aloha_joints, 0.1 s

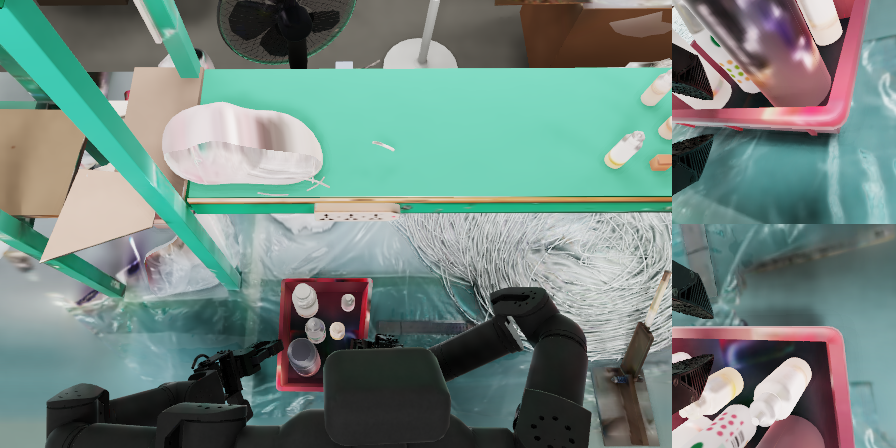R joints -61 -26 129 -112 56 35 54, 256 -18 88, 29 16 -94, 9 98 19, 35. L joints -14 71 -81 -104 -83 12 -2, 262 227 78, 47 -48 -74, -1 84 -54, 34. Camera 50 47 1451, 38 1 -93, 0 -100 -1
[-0.238, 1.245, -1.413, -1.820, -1.453, 0.217, -0.032, 0.36, -1.067, -0.461, 2.250, -1.959, 0.975, 0.603, 0.937, 0.37]

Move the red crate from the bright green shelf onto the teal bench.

[-0.207, 1.363, -1.422, -1.933, -1.449, 0.253, -0.020, 0.36, -1.116, -0.516, 2.265, -2.102, 1.021, 0.641, 1.018, 0.37]
